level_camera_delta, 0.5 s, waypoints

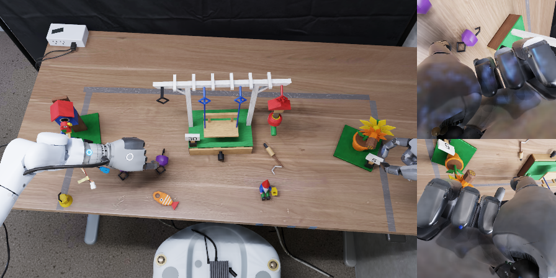R 442 857 355, -56 82 12, -38 -12 -92, 17, tips -44 -153 232, -40 -174 232, -20 -146 137, 1 -146 132, 19 -154 122. L -202 1023 415, 4 91 41, 98 -11 15, 51, tips -40 140 235, -38 201 236, -8 146 136, 12 148 130, 31 153 121. Camera 1133, 0 90 43, 100 0 0

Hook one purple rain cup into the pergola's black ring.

R525497492507496492502t500499500i500501500 L534520509512526512503t500501500i500500500m500500500r500500500
